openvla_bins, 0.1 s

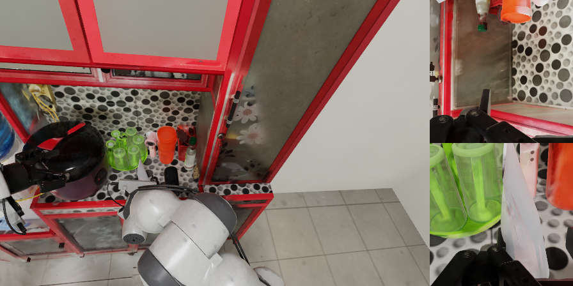R -311 152 1107, -14 -48 87, 97 11 21, 59. L -438 53 738, 54 -27 80, -75 -59 30, 88. Camera 1095, 17 -61 -78

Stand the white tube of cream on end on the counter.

128 128 128 128 128 128 254 128 128 128 128 128 128 255
